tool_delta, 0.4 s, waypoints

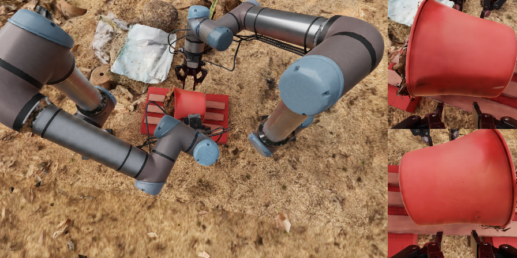R -29 868 442, -14 86 -49, -99 -10 11, 42. L -22 868 247, -18 86 49, 98 10 18, 42. Camera 978, -1 96 27, 100 1 0

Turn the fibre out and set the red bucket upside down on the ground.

R502498500433509460499 L501502503566510541499
